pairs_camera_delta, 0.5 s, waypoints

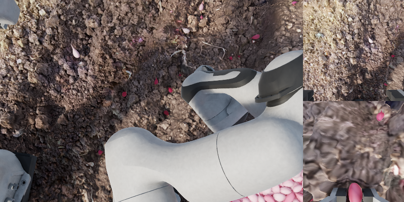R 197 -26 1188, -24 0 97, 65 74 16, 16. L -382 -180 818, 0 28 96, 99 14 -4, 78. Camera 1161, 0 -26 -96

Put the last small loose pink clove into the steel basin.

R: position x=+1 y=+1 z=-3 rotation rx=-1.0 ry=+0.3 rz=+0.6 grip=-6
